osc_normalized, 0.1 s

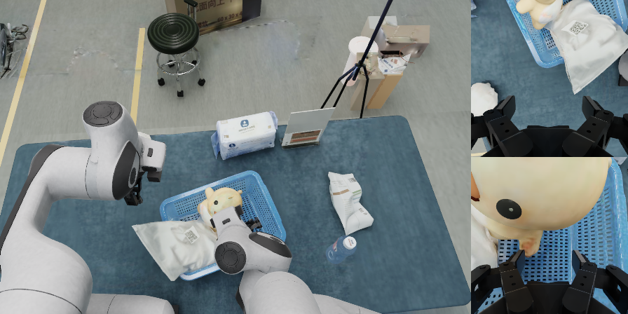R 283 -18 99, 45 -8 -89, 39 -87 28, 60. L 329 254 305, -1 2 -100, -100 2 1, 85. Camera -11 4 1142, 46 1 -89, 4 -100 1

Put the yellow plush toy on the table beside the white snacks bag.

[0.010, 0.006, -0.039, 0.003, -0.005, 0.005, -0.41, 0.000, 0.000, 0.000, 0.000, 0.000, 0.000, -1.00]
